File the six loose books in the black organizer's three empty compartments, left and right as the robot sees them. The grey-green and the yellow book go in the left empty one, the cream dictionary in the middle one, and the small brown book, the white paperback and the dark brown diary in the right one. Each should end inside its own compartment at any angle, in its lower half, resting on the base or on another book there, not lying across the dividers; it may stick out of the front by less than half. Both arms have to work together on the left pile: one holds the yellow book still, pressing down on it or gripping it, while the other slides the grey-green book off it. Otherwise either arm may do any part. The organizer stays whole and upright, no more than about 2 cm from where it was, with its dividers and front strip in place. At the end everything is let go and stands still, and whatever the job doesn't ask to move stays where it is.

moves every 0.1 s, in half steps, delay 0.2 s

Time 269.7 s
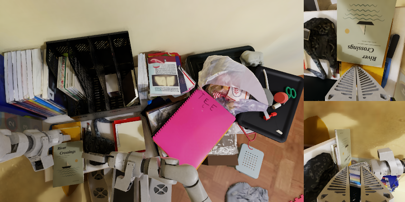C572 R440685251405526515474404498033e556653169 L413702272511598517404515477000e435539247

R507510430499504512500
R506504460500504508500
R506512462498498508500
R506522450497494512500
R509530442495492512500
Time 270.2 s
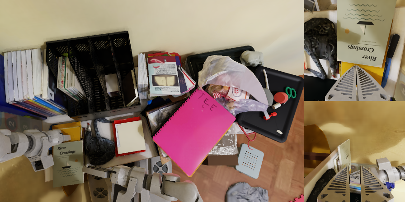C572 R440687239403518517482402499033e558650157 L413702272511598517404515477000e435539247

R508518466496496506500
R501522484498498504500
R495528488498496506500
R496528496498496504500
R498520504500498504500
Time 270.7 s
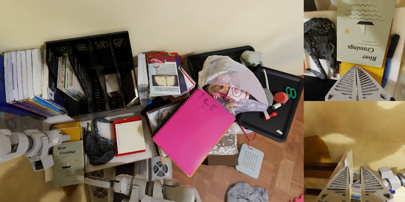C572 R441694227401512510488401501033e560649157 L413702272511598517404515477000e435539247

R496512502502498504500
R498504506
R498502510
R496504510
R494504510
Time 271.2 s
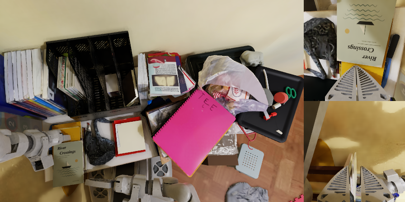C572 R440700225401511507489401501033e559650160 L413702272511598517404515477000e435539247

R494502510
R496502510
R496502510
R496500510
R498496510
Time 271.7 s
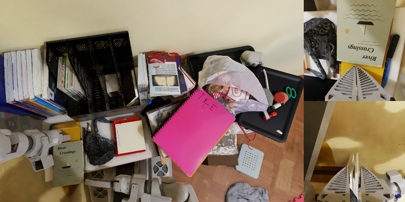C572 R439703225401511507489401501033e558651161 L413702272511598517404515477000e435539247

R498494510
R498494508
R500494508
R500494508
R500494508
R500496506
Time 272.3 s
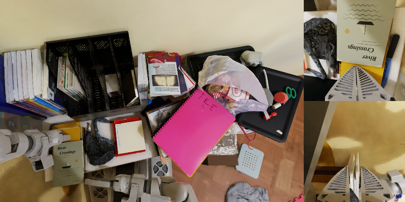C572 R439703226401510507490401501033e557651161 L413702272511598517404515477000e435539247

R500496504
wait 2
R484494509
R469492515
R457494512
R454498506
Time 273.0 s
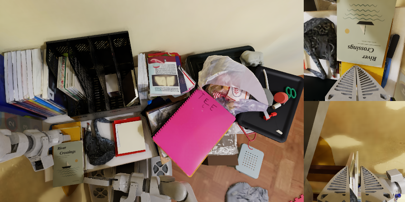C572 R436702228401510508490401500033e555652162 L413702272511598517404515477000e435539247

R466498502
R478500503
R488504501
R492504500
R496506500500498498468
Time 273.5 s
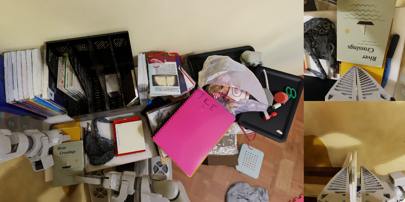C572 R428701229401509508491400501033e551653164 L413702272511598517404515477000e435539247

R498506498500498498468
R500504496500500498487
R500506494498500498492
R502508494498500498492
R502508496498500498492
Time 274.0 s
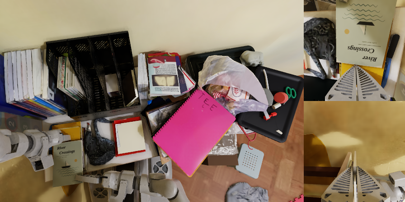C572 R427701230401509508491400500009e550654164 L413702272511598517404515477000e435539247

R507506486498498498492
R509504476
R520504451500486498492
R527502431500476498492
R520504451500482498492
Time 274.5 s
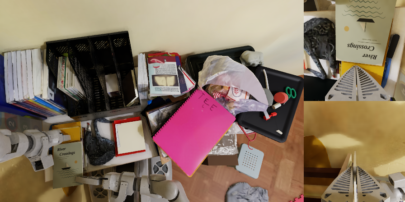C572 R428700227401509506491400501009e551653164 L413702272511598517404515477000e435539247

R520504453500482498492
R525502435500476500492
R522502447500480500492
R526498453500482498492
R531494439500478496492
